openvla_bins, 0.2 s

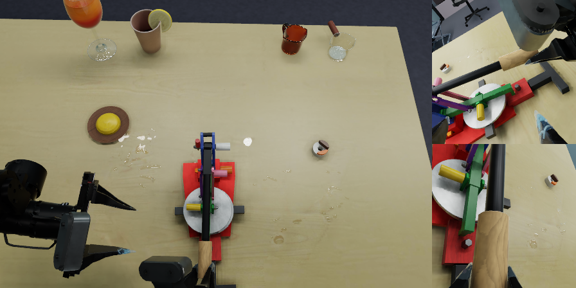R -20 220 619, 36 -51 78, 87 -13 -48, 24. L -151 144 594, 94 19 27, -20 98 3, 69. Camera 746, 0 -42 -91

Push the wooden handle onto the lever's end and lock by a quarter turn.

127 128 128 128 125 128 0 128 128 128 128 128 128 204
